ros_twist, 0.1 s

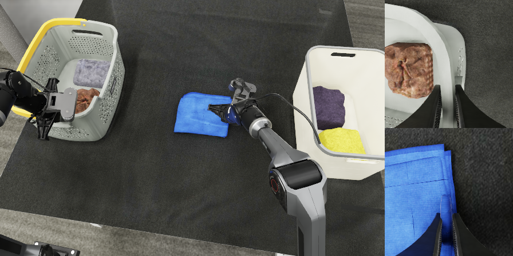R 517 -118 20, 44 13 -89, -9 -98 -19, 9. L 364 345 178, 23 -12 -96, -97 -6 -23, 11. Camera -15 -58 922, 46 6 -89, 12 -99 0

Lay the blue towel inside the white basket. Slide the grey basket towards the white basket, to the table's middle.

right_twist: {linear: {x: -0.024, y: 0.028, z: 0.104}, angular: {x: -0.04, y: 0.08, z: -0.01}}
right_gripper: {position: 0.000}
left_twist: {linear: {x: 0.000, y: 0.000, z: 0.000}, angular: {x: -0.01, y: 0.00, z: 0.03}}
left_gripper: {position: 0.000}
